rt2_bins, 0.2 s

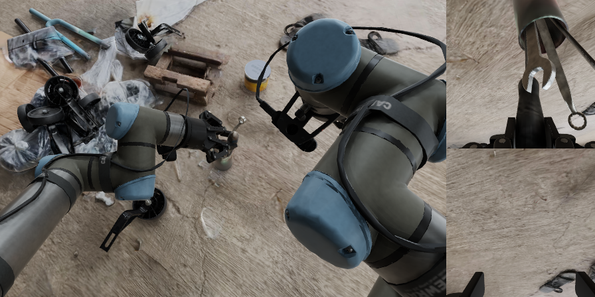R 429 -219 396, 30 -36 -88, 77 64 0, 88. L 474 -20 213, 20 -72 -66, 98 17 11, 31. Camera 108 7 895, 45 -1 -89, -2 -100 0

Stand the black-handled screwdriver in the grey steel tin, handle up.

0 128 128 128 128 128 128 0 128 128 126 128 128 128 254
